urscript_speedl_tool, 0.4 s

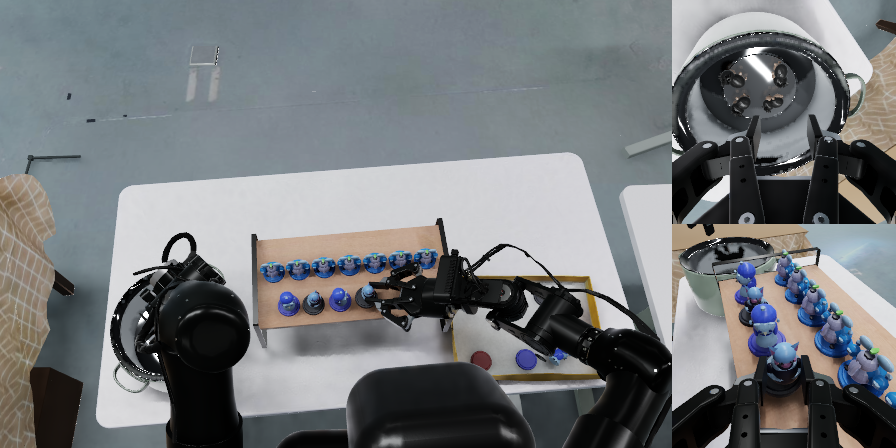R 50 1093 379, -87 44 23, 26 1 97, 31. L -333 1078 297, -29 96 -1, -63 -19 -75, 45. Camera 1278, -2 90 44, 100 2 0

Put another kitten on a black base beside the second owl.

speedl(in_tool([-0.021, 0.000, 0.014, 0.01, 0.01, -0.02]), a=5) # right
rq_move(220) # right
speedl(in_tool([0.000, 0.000, 0.000, 0.00, 0.00, 0.00]), a=5) # left
rq_move(124) # left
